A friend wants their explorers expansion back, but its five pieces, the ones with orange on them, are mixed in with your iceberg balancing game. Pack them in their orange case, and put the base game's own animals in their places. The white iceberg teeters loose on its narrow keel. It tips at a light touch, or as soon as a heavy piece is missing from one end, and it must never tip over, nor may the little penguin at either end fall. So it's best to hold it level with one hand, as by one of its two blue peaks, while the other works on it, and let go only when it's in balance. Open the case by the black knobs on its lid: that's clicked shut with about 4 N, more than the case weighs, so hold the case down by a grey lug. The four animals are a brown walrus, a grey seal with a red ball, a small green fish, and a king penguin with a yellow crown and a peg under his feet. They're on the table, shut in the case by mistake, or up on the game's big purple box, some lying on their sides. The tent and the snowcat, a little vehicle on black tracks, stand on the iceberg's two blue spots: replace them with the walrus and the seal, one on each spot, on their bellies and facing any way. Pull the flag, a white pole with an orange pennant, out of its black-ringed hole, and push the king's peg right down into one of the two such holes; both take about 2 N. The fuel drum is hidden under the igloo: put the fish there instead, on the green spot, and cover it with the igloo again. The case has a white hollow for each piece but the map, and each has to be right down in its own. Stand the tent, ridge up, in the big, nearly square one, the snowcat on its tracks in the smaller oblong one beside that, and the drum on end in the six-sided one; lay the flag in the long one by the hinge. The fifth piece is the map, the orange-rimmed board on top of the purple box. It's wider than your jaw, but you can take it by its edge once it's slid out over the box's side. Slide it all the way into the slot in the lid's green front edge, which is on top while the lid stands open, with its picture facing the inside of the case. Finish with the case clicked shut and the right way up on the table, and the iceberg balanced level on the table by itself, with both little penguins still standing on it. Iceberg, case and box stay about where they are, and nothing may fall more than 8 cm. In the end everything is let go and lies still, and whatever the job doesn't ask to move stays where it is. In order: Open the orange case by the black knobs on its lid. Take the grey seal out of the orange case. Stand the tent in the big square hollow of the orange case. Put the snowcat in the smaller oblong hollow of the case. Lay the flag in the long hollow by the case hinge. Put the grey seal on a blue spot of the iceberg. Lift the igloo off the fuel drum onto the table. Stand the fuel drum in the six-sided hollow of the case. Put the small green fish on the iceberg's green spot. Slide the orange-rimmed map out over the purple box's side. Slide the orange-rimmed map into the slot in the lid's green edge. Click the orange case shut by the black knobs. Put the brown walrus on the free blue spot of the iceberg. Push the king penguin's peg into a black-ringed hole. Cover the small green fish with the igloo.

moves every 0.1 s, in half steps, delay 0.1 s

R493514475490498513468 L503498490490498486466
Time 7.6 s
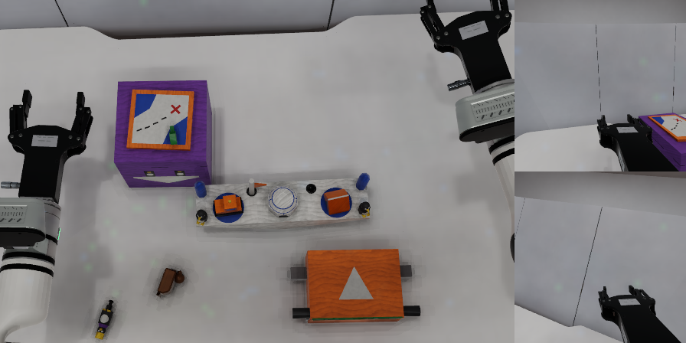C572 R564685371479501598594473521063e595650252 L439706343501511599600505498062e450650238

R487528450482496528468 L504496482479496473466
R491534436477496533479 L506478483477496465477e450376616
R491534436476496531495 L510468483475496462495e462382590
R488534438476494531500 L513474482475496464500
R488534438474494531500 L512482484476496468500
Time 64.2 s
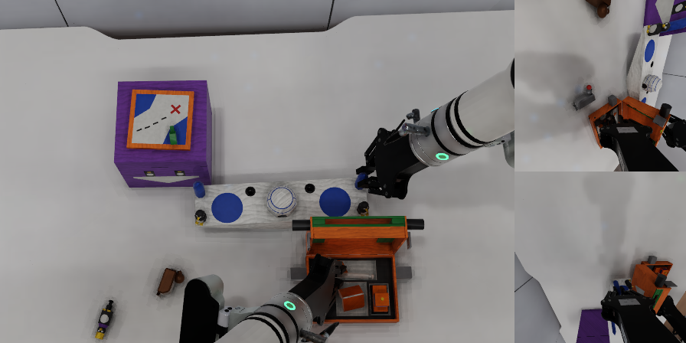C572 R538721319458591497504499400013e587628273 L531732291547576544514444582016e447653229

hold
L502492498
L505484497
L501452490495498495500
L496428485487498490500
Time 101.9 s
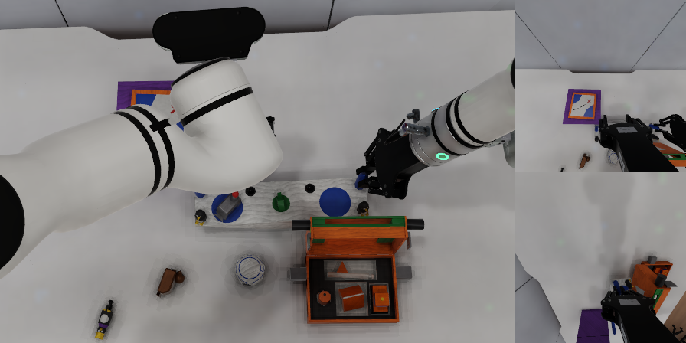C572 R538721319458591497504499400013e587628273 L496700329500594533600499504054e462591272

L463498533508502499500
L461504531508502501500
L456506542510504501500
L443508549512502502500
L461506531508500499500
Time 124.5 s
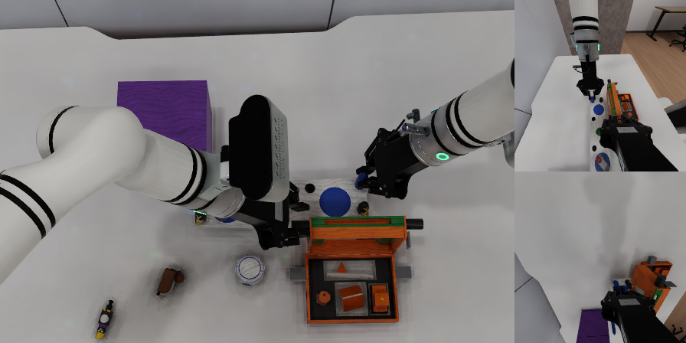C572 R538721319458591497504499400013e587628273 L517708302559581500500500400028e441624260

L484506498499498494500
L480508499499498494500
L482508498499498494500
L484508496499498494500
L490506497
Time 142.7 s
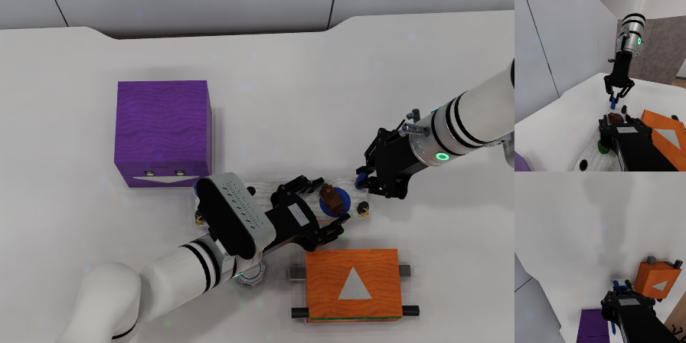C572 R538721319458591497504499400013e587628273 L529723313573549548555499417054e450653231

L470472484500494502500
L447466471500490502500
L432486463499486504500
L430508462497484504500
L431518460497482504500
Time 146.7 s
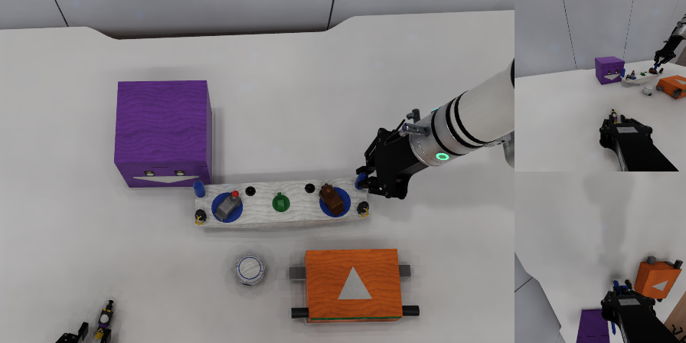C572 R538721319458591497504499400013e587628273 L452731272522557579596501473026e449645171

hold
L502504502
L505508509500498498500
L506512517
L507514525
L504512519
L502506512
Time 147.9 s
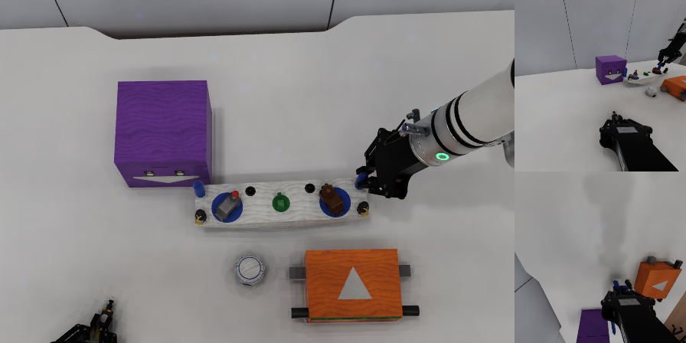C572 R538721319458591497504499400013e587628273 L454734276521557579597500475012e449648174

L500500502500500500490
L500492500
L500482500
L500444500
L500412498
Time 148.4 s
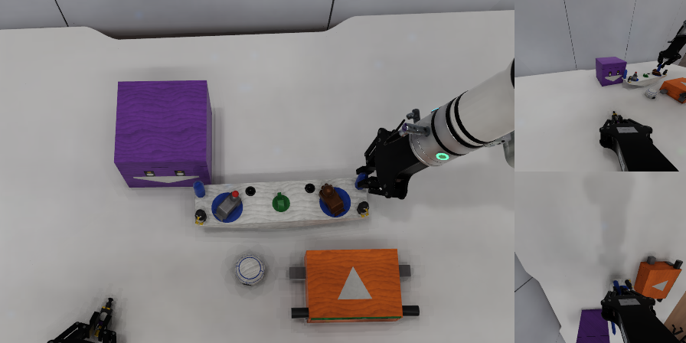C572 R538721319458591497504499400013e587628273 L454730277521557579597500475012e445645175

L512422502486500498490
L522452505472496496490
L530464516468498498490
L534470519464496495490
L535472523460492495490
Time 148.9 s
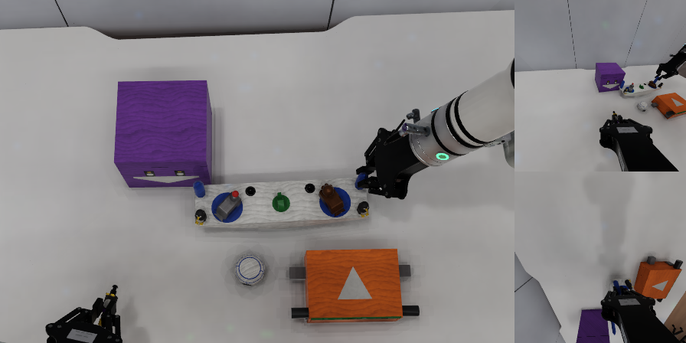C572 R538721319458591497504499400013e587628273 L459715279521570569598490480011e416625189

L541470526463490493490
L549470529467486489490
L550472531471480490490e564366757
L528478528484492500491e575386694
L531480539492488499500e603408663
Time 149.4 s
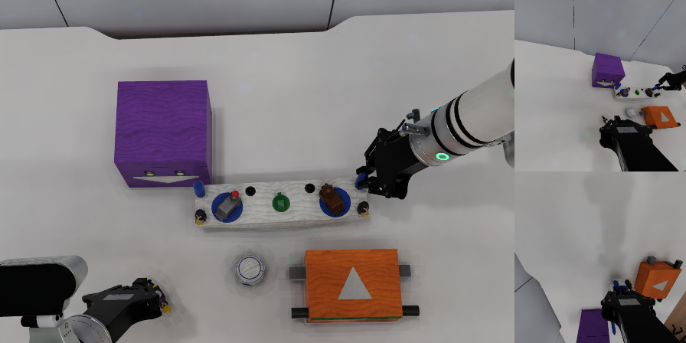C572 R538721319458591497504499400013e587628273 L471710284522585549597475499000e411607236

L542482550496482497500
L500500500500500500500
L500500500500500500500
L491508493494488499500
L511496508
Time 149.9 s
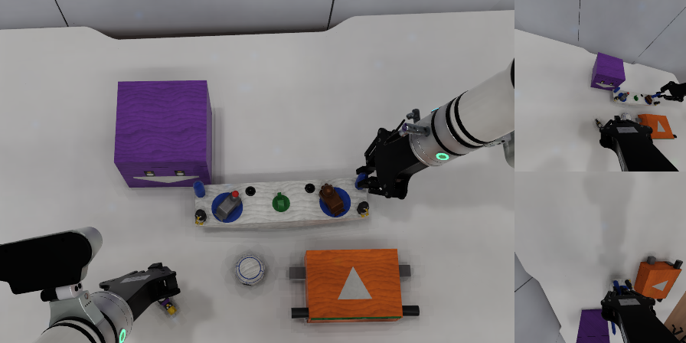C572 R538721319458591497504499400013e587628273 L476708289521586547595471509000e426595257

L490502501
L490502499e485506488
L490502499e485504488
L486502498
L492500499
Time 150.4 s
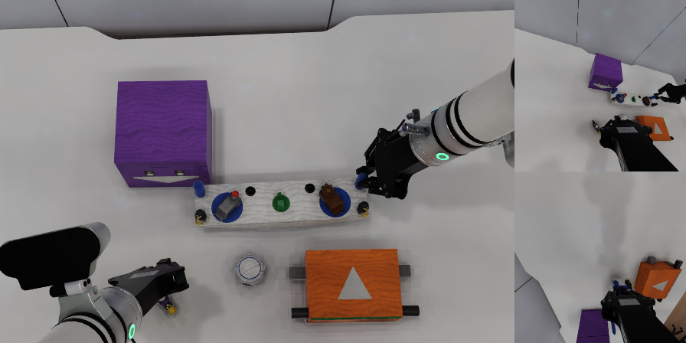C572 R538721319458591497504499400013e587628273 L477708289521586547595471510000e426595257

hold
hold
hold
hold
hold
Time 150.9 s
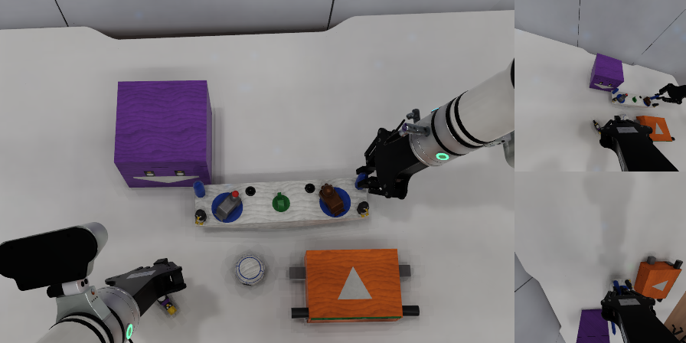C572 R538721319458591497504499400013e587628273 L477708289521586547595471510000e426595257

hold
L500506498493514495525
L501512496485526488525
L492514497484530488520
L495514493484530488500e481488479
L497508495507560507500e493496491
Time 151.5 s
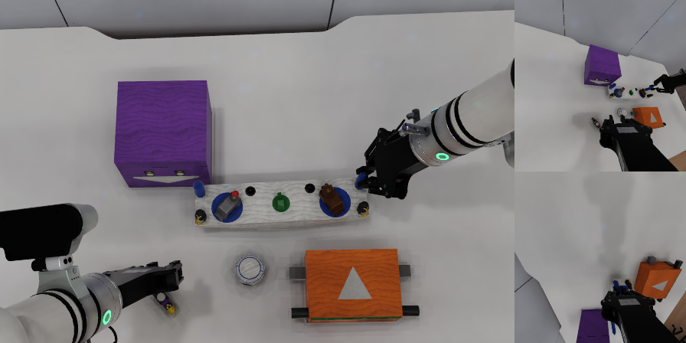C572 R538721319458591497504499400013e587628273 L477710288535587534593464497025e422591253

L494504497532590529500
L501502496544600534500
L504500501544598532500
L500502500544596532500
L498502500544596534500
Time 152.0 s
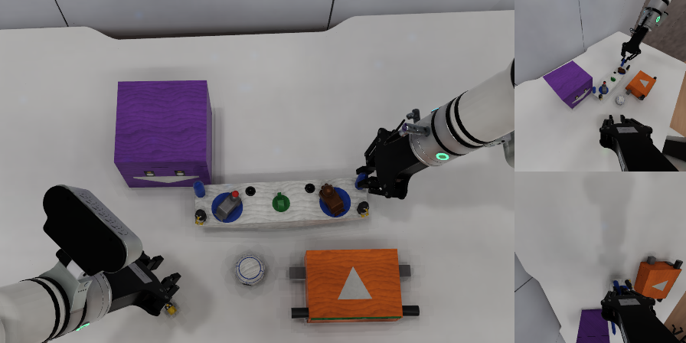C572 R538721319458591497504499400013e587628273 L477711288539587531565498424025e422589253

L500500500544596534500
L504498503544598532500
L502500502542598532500e516492514
L498500502544596534500
L503502505524564515500
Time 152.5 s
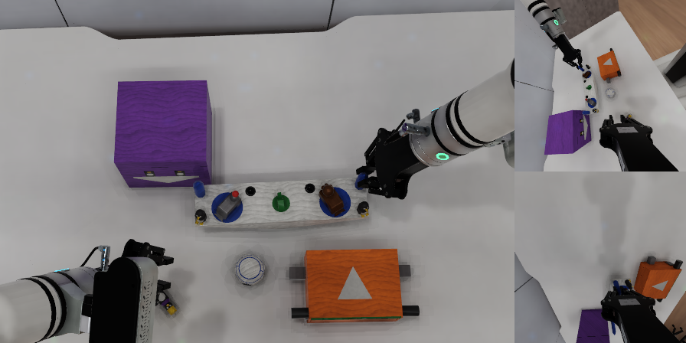C572 R538721319458591497504499400013e587628273 L476711288540586531478542412025e427588256

L502508498500528500500
L490518497494530497500e553504540
L492524487492540503500e578508551
L501522490493544505500
L499524492500534516500
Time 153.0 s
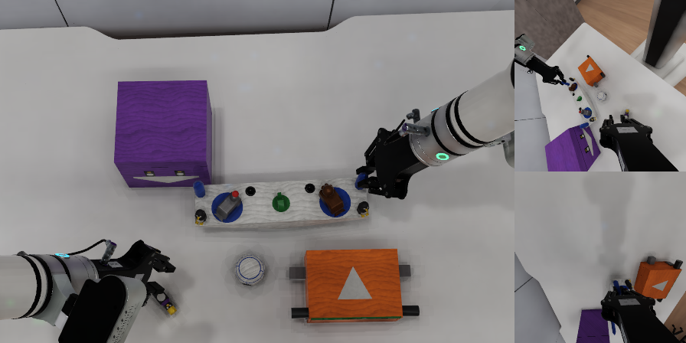C572 R538721319458591497504499400013e587628273 L476714286546587517450541424025e436588263

L493526489504524529500
L495522489508512533500
L497520495511504536500
L493518495511498536500
L487518490511494536500
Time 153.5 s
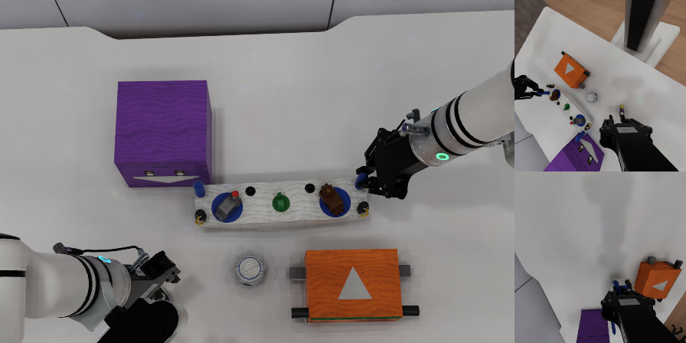C572 R538721319458591497504499400013e587628273 L475720284526595516430530435025e439590265

L486518496515494538500
L494516497515498536500
L499518496515500534500
L498518498515500536500
L500518498516502532500
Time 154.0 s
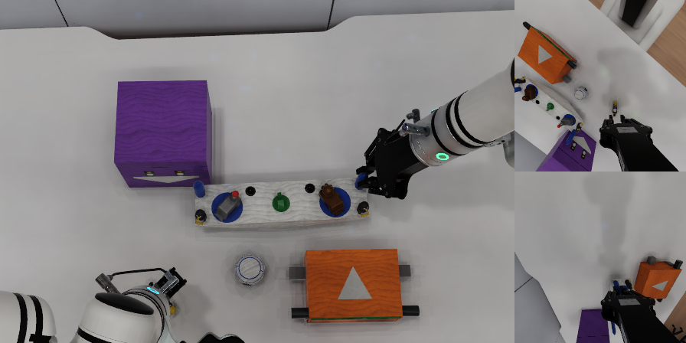C572 R538721319458591497504499400013e587628273 L472725283493596528427514434025e439607264

L500516500514504528500
L496512499511502524500
L500510502511502520500
L498512502511502520500
L498512500511502520500
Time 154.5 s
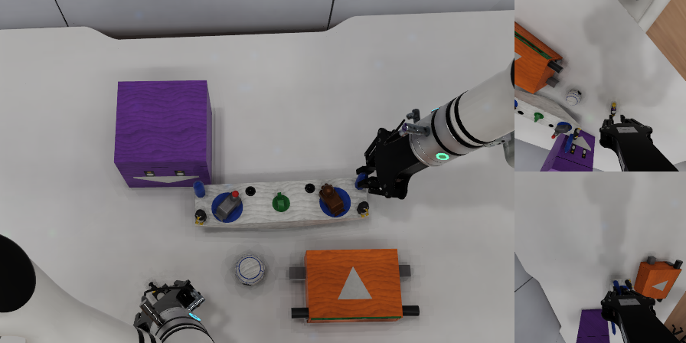C572 R538721319458591497504499400013e587628273 L472728282473589538424505435025e456619267

L498508502510500515500
L498504502505500509500
hold
L497498504
hold
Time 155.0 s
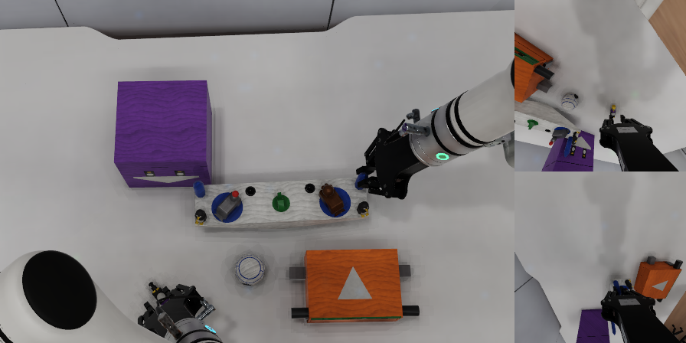C572 R538721319458591497504499400013e587628273 L472730282466584542424501436025e464625265

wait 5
L502506502
L504514503
L502526502
L498534502
L496524501
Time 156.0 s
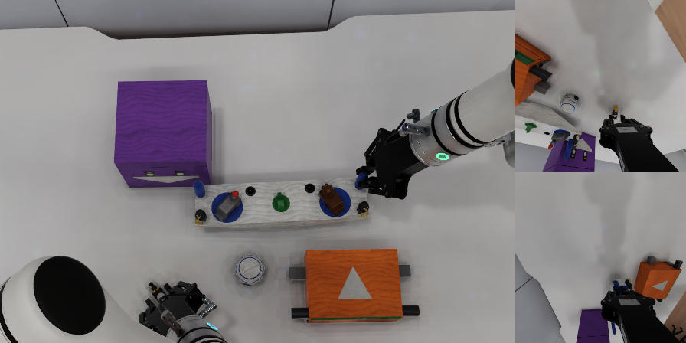C572 R538721319458591497504499400013e587628273 L472733283466583543423501436025e465627265

L498514500
L500506498498500500475
L501504496498500500475
L501502496498500500486
L502502498498500500489
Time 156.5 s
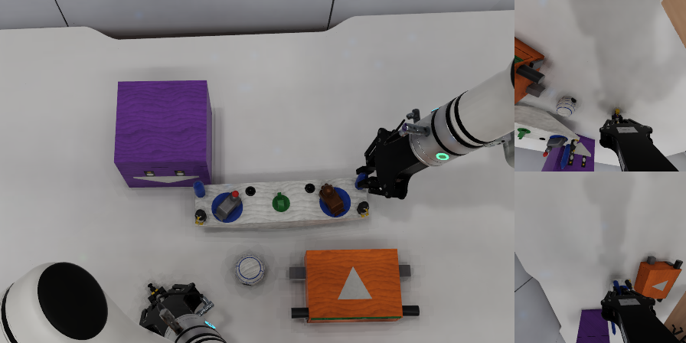C572 R538721319458591497504499400013e587628273 L471735284465584542423501436012e465628264

L502502498498500500489
L502502498500500500489
L502492498
L502484498
L504454503499498496490
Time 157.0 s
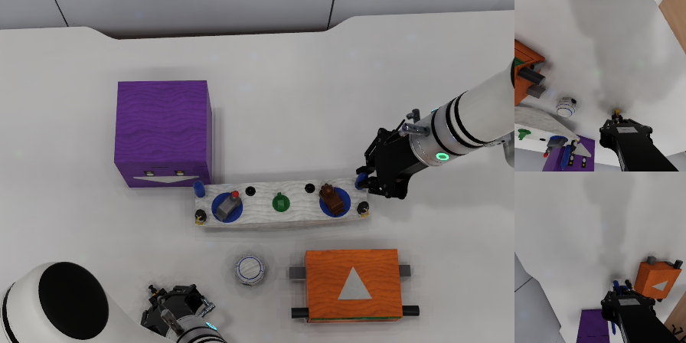C572 R538721319458591497504499400013e587628273 L471735283465584542423500436013e465627264

L507430505499496494490
L521442511498488484490
L533466511496482473490
L539478511494478467490
L539480509494478467490
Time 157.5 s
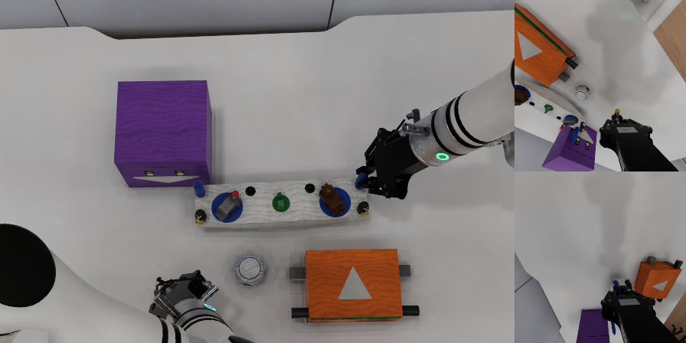C572 R538721319458591497504499400013e587628273 L477724285474589537430509429013e458617268

L539482507494478467490
L539484509494478467490
L537486511492478467490
L537486513492478467490
L536490515494478467490
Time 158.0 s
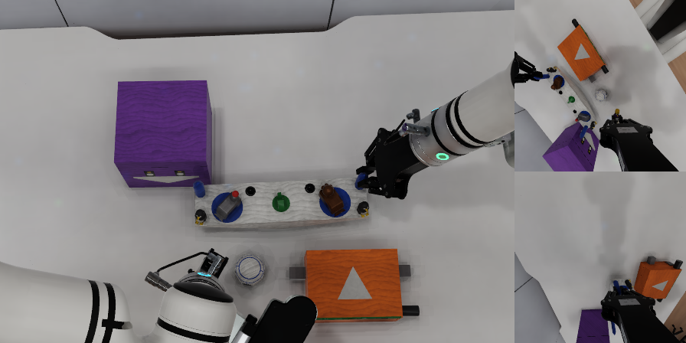C572 R538721319458591497504499400013e587628273 L487719287496596529450523416013e446611267

L536492519494478469490
L535494521494478469490
L537494523494478467490
L535498523494478467490
L533500525494478467490
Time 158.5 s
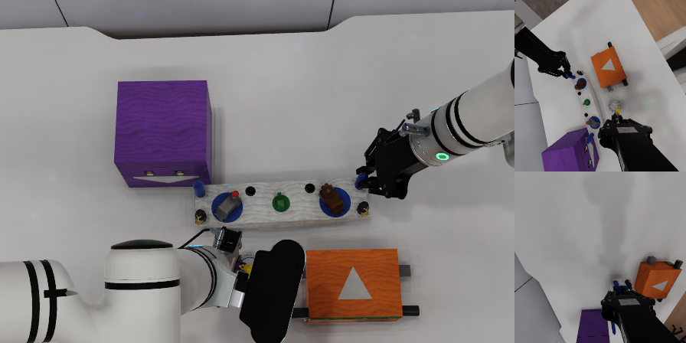C572 R538721319458591497504499400013e587628273 L497718292518595525474529408013e437610262

L533500527494478467490
L533500527492478467490
L535500527492478467490e489512488
L534498529494476467490
L533500527494478469490
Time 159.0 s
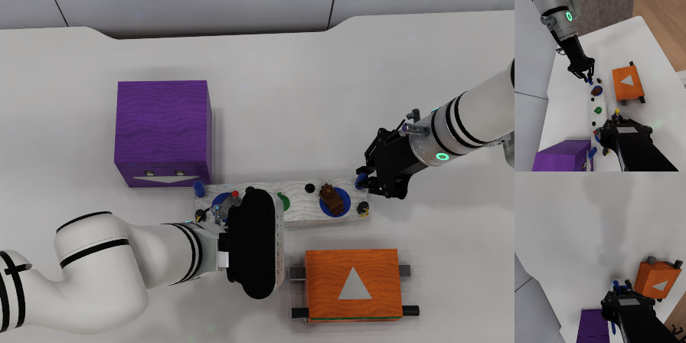C572 R538721319458591497504499400013e587628273 L506717299541588526501528404013e432614258

L531502524492478469490
L530502528492476467490
L528504530492476467490
L528506534491474464490
L526506534489474464490
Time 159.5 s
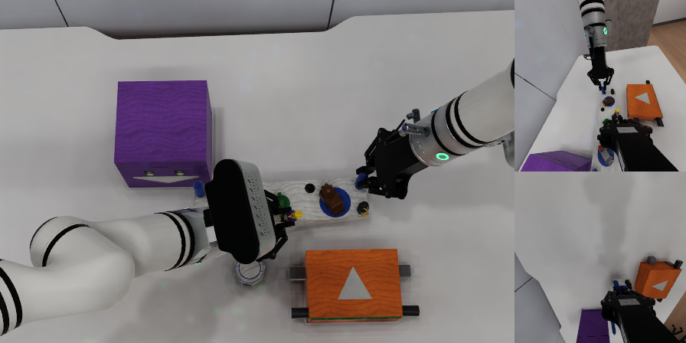C572 R538721319458591497504499400013e587628273 L515717307559575531523521405013e431624253

L512508516491482479490
L510506515493486481490
L513504522495486479490
L511506522493484479490
L509502509496492487490
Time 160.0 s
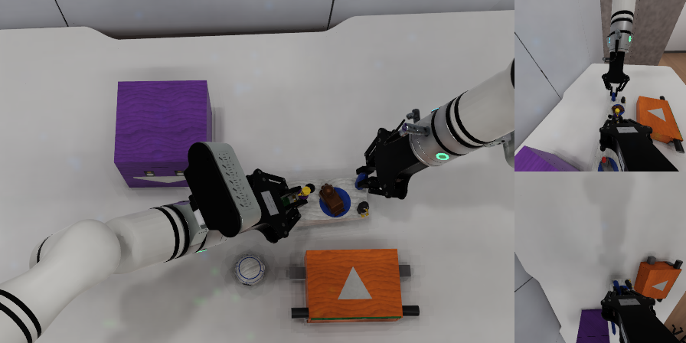C572 R538721319458591497504499400013e587628273 L518718314568564537540510409013e436640243

L507500509495492489490
L507502511497492490490
L506504513498492488490
L507502511498492488490
L509502511496492487490
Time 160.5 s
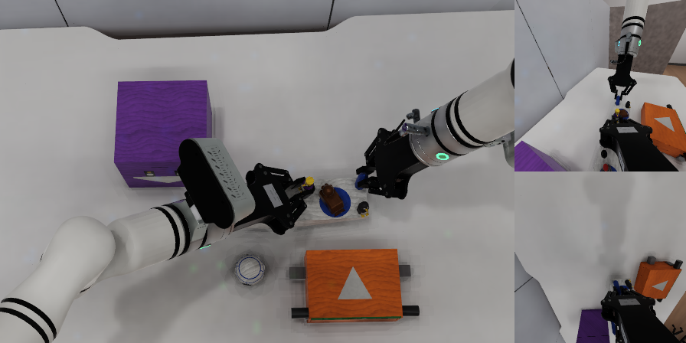C572 R538721319458591497504499400013e587628273 L520719317571558540546504412013e441645241

L507502511497494490490
L505500507499496494490
L504496503
hold
hold
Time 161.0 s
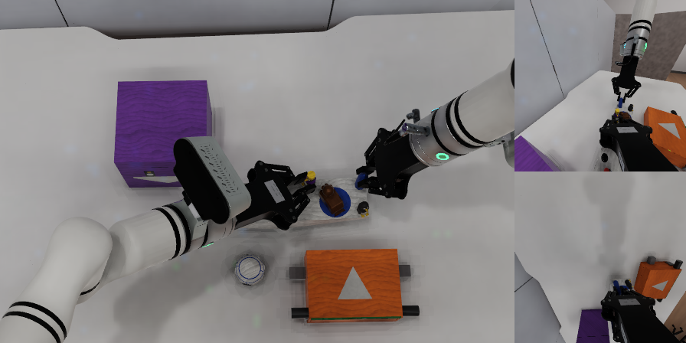C572 R538721319458591497504499400013e587628273 L521720318573554542550500413013e445647240

hold
L500504500
L500510500500500498490
L500516498
L502514500
L504508501
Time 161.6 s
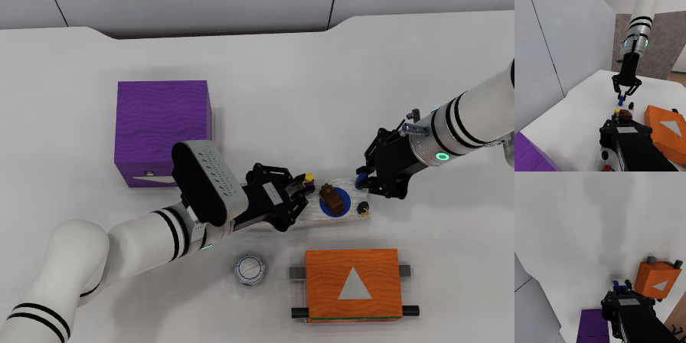C572 R538721319458591497504499400013e587628273 L521722318573553542550500413013e447648240

L500510500
L498512502
L498510502
L498508502
L498506502
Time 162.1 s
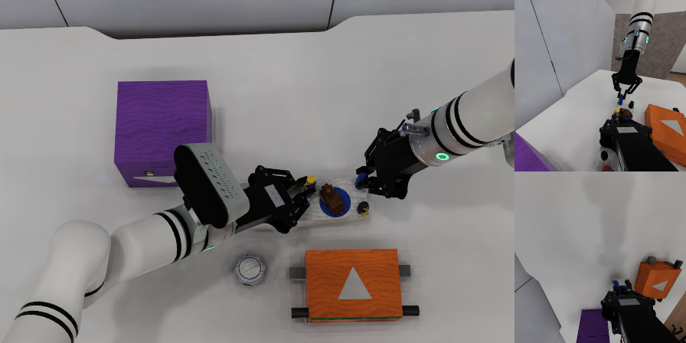C572 R538721319458591497504499400013e587628273 L521724318574553542550499413013e449648241

L498506502
L498506502
L498506502
L498504502
L498504502
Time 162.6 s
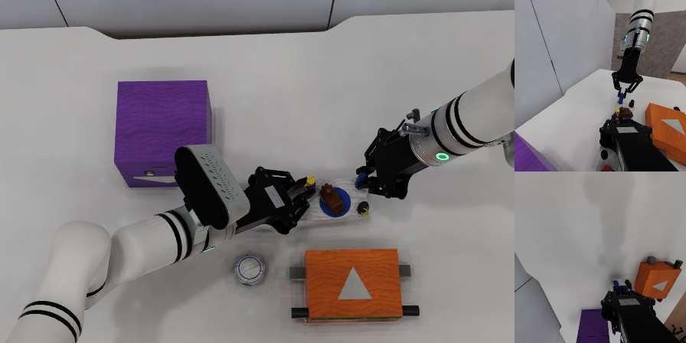C572 R538721319458591497504499400013e587628273 L521725318574553542550499413013e451649241

L498504502
L498502502
hold
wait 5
L498502502500500500514
L498502502500500500509
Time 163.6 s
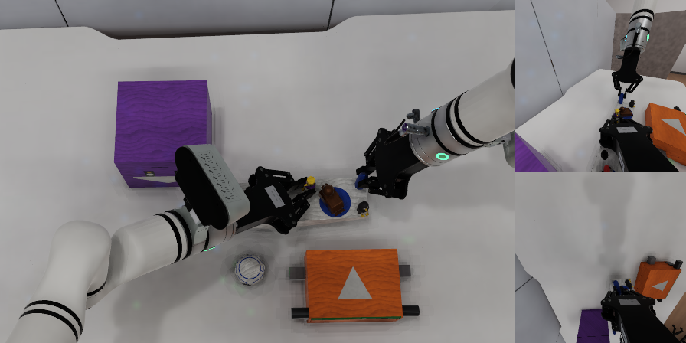C572 R538721319458591497504499400013e587628273 L521725318574553542550500413013e451649242

L498502500500498500506
hold
L501502496
L501502496
L497496495
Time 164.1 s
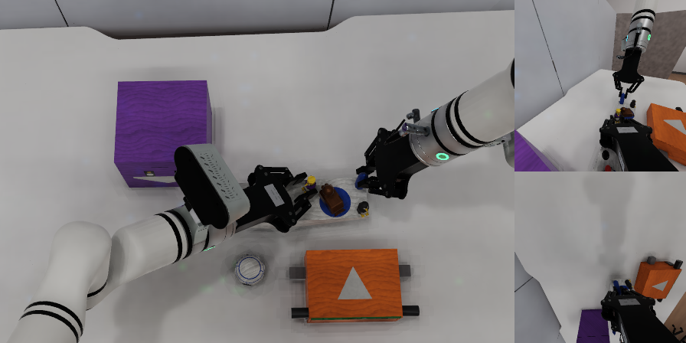C572 R538721319458591497504499400013e587628273 L521725319573553543550500414021e450648241

L493488493
L482472487495500503500
L476458481493500507500
L473476474486502516526
L478498471479502521526
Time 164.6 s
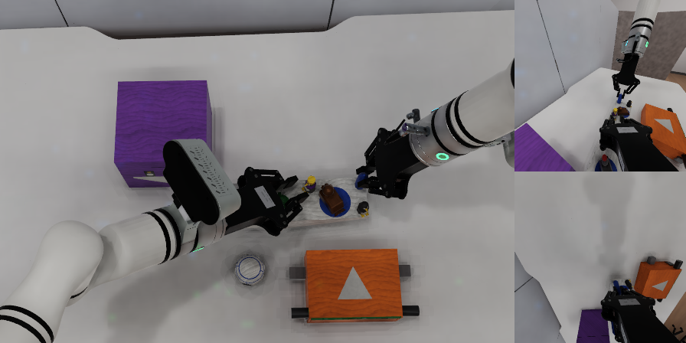C572 R538721319458591497504499400013e587628273 L517720315571559539552495415025e441644240

L480502471478504525518
L480498467478504525500
L475498460482506528500
L474498456484506530500
L471498450484506530500e525390572
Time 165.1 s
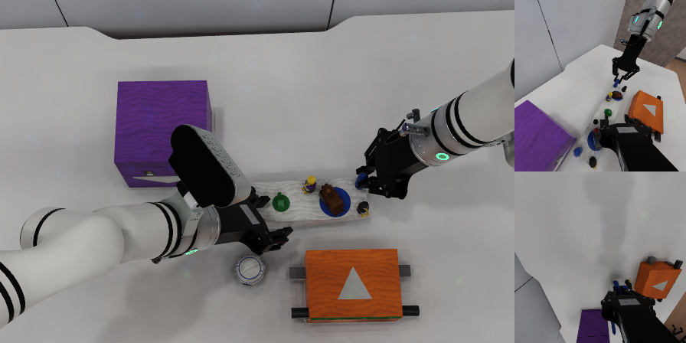C572 R538721319458591497504499400013e587628273 L509722306555580524555488418047e433625253

L472498452486506528500e538400564
L482498469491504519500
L489504474503506510500
L490512472507502505500
L490514468507504505500
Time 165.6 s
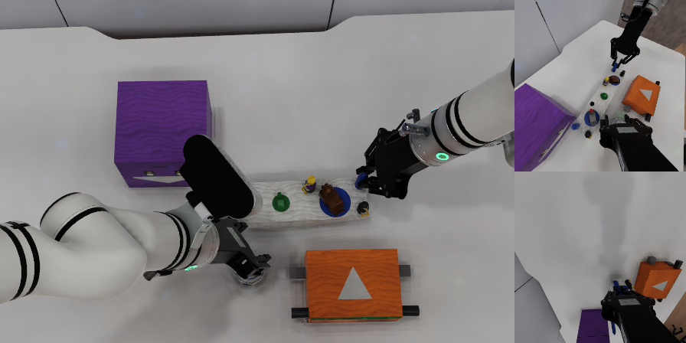C572 R538721319458591497504499400013e587628273 L502724298539590518558491419047e438608264

L497508475507506505500
L499506476507504505500e445550462
L490508483508502503500e451546463
L490508486
L496508481502500502500
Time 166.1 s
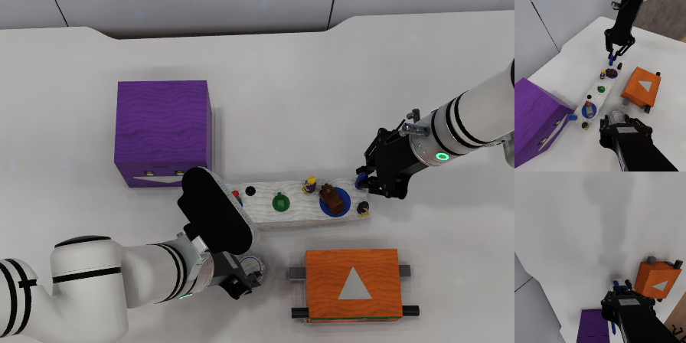C572 R538721319458591497504499400013e587628273 L499726294536590523556499417047e435611261

L498506482
L501506480500500500500
L502502486
L508500489
L509498493
